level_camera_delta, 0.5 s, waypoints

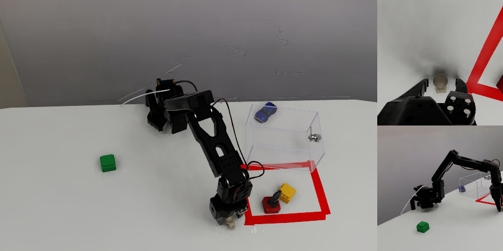R 129 715 303, 4 100 -8, 92 0 39, 36. Camera 730, 5 79 61, 100 -6 0

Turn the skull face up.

R496495505448498475501
